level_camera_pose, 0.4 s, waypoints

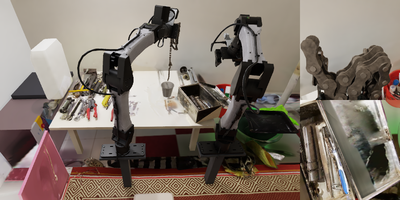R 373 433 829, 0 89 45, 100 0 1, 94. L 119 310 968, 44 24 86, 89 1 -46, 22. Camera 730, 0 62 78, 100 0 0
R593608457500589545600500501094 L530578492544524586589501454022

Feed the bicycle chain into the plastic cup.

L530577492545524586589501454000
